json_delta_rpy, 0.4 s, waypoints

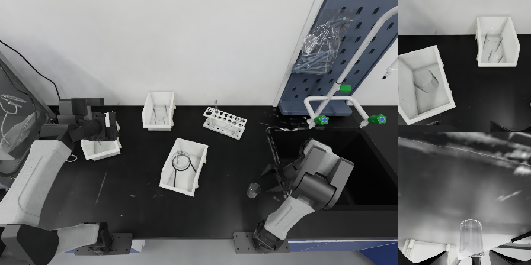R 203 -334 70, -8 51 -85, -98 -22 -4, 61. L 335 290 239, 74 -2 -67, -3 -100 -1, 74. Camera -112 -64 812, 62 0 -78, -1 -100 0

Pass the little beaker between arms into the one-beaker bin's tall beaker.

{"right": {"position": {"x": -4.9, "y": 9.0, "z": -6.3}, "rotation": {"roll": 2.6, "pitch": 2.5, "yaw": -0.4}}, "left": {"position": {"x": 0.0, "y": 0.0, "z": -0.1}}}
